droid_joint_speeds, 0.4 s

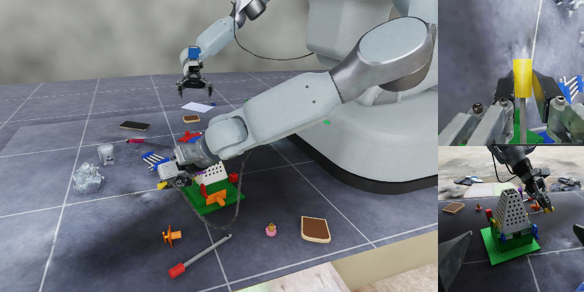R joints -41 36 -22 64 46 33 -65, 418 -197 261, 17 94 -29, 98 -16 7, 101. L joints 26 -62 38 -56 -110 19 -6, 591 71 95, 48 -51 -71, 17 -75 64, 18. Camera 642 747 584, -28 -83 -48, -95 31 0

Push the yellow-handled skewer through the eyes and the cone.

[0.00, 0.00, 0.00, 0.00, 0.00, 0.00, 0.00, 0.00, 0.04, 0.05, -0.01, -0.10, -0.02, -0.03, -0.04, 0.86]
